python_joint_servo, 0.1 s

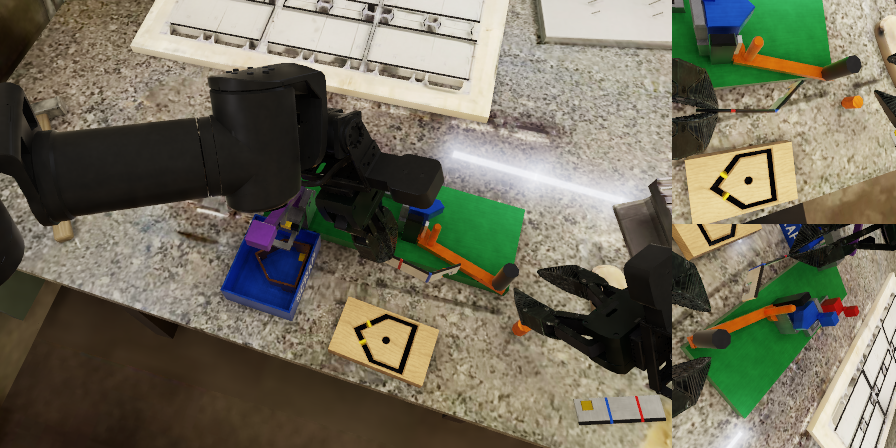R joints -16 -56 20 -125 -51 53 14, 458 -149 125, 47 58 -67, 77 -64 -2, 44. L joints -84 40 -93 -98 30 37 -56, 461 50 104, -8 -41 -91, -98 21 -1, 4. Camera 168 42 796, 41 12 -90, 27 -96 0
right.servo_j([-0.274, -0.985, 0.356, -2.190, -0.883, 0.928, 0.250])
right.gripper.move(0.044)
left.servo_j([-1.464, 0.693, -1.626, -1.711, 0.518, 0.643, -0.984])
left.gripper.move(0.004)

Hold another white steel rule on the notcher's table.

right.servo_j([-0.320, -1.081, 0.432, -2.101, -0.747, 0.773, 0.516])
right.gripper.move(0.050)
left.servo_j([-1.384, 0.677, -1.640, -1.689, 0.460, 0.583, -0.971])
left.gripper.move(0.000)
